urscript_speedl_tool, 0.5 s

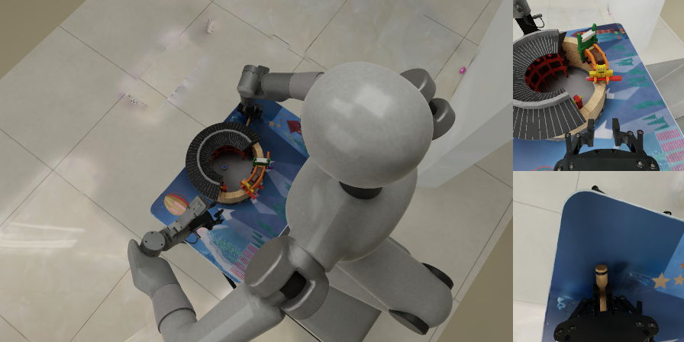R -27 1418 657, 0 100 0, 95 0 -31, 8. L -128 1271 278, 61 58 55, 67 0 -74, 25. Camera 1431, 0 95 30, 100 0 0

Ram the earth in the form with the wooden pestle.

speedl(in_tool([0.005, 0.074, -0.159, 0.41, 0.24, -0.41]), a=5) # right
rq_move(255) # right
speedl(in_tool([0.000, 0.000, 0.000, 0.00, 0.00, 0.00]), a=5) # left
rq_move(162) # left
